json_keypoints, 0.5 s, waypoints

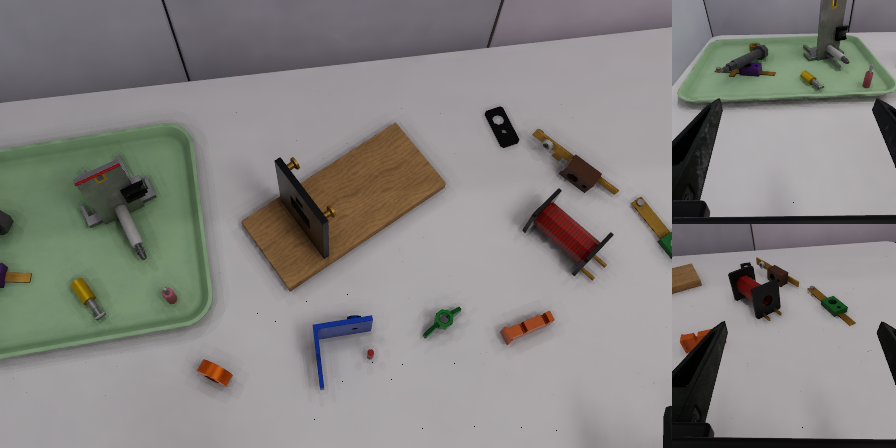R 124 -335 120, 100 -3 1, -3 -100 -6, 92. L 126 336 126, 100 3 1, 3 -100 -4, 92. Camera 71 47 912, 36 -5 -93, -14 -99 0
{"right": {"points": [3.7, -331.3, 118.8, 125.4, -279.1, 123.2, 121.9, -391.2, 116.6]}, "left": {"points": [6.0, 333.3, 123.9, 127.5, 280.3, 123.3, 124.5, 392.6, 127.7]}}

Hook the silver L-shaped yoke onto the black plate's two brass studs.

{"left": {"points": [28.0, 329.8, 171.6, 141.1, 286.1, 145.9, 150.1, 346.4, 157.7]}}
